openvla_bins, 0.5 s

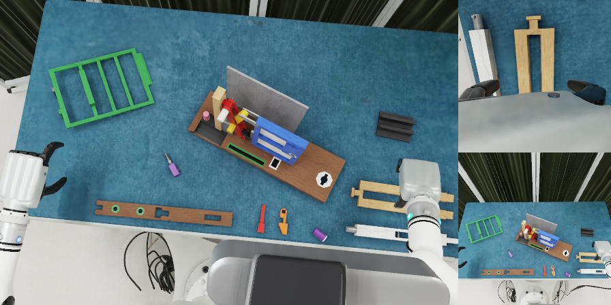R 403 82 1014, -8 33 94, 18 -92 34, 78, tips -8 55 134, -8 149 141, -15 90 84, -33 89 79, -52 94 76. L -368 22 934, 38 -31 87, 8 -93 -36, 73, tips -7 48 137, -7 138 145, 6 84 87, 23 85 82, 42 91 79. Camera 1118, 0 -21 -98

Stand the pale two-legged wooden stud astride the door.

144 143 152 143 137 121 210 128 128 128 128 128 128 128 128 128 128 128 128 128 128 128 128 128 128 128 128 128 192 128 128 128 128 128 128 128 128 128 128 128 128 128 128 128
